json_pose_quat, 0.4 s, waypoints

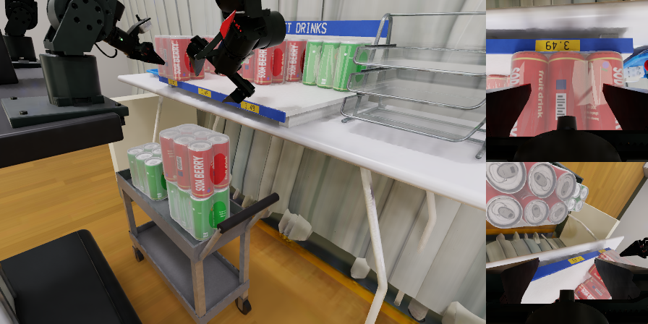R 305 -137 81, 13 74 -66, -39 65 66, 86. L 342 220 105, 85 -6 -53, 7 100 0, 86. Camera -86 -667 205, 61 65 -45, 73 -68 2
{"right": {"position": [0.305, -0.137, 0.081], "rotation": [0.140, -0.156, 0.897, 0.390], "gripper": 0.086}, "left": {"position": [0.342, 0.220, 0.105], "rotation": [0.487, 0.030, 0.873, -0.019], "gripper": 0.086}}

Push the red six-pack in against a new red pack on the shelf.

{"right": {"position": [0.276, -0.169, 0.062], "rotation": [0.198, -0.179, 0.876, 0.401]}, "left": {"position": [0.378, 0.222, 0.117], "rotation": [0.511, 0.016, 0.859, -0.015]}}
